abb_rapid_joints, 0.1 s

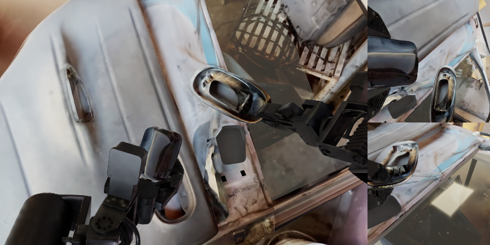R joints 19 -37 -16 -128 -135 30 -60, 394 -234 213, 53 43 -73, -52 -51 -68, 7. L joints -5 27 -25 -147 88 71 71, 331 19 240, 64 -35 -69, -46 -89 3, 80. Camera 156 -4 889, 35 -7 -94, -19 -98 0
T_ROB_R: MoveAbsJ [19.2,-37.2,-15.5,-127.6,-134.9,29.9,-59.6], vmax, fine, tool0;
T_ROB_R: g_MoveTo 7.2;
T_ROB_L: MoveAbsJ [-4.5,27.0,-25.5,-147.0,88.1,70.9,71.1], vmax, fine, tool0;
T_ROB_L: g_MoveTo 80.2;

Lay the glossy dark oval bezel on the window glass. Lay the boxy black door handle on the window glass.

T_ROB_R: MoveAbsJ [16.4,-37.6,-15.5,-123.3,-134.0,28.6,-59.0], vmax, fine, tool0;
T_ROB_R: g_MoveTo 0.0;
T_ROB_L: MoveAbsJ [-9.1,25.1,-30.4,-144.5,85.4,73.1,67.2], vmax, fine, tool0;
T_ROB_L: g_MoveTo 38.8;
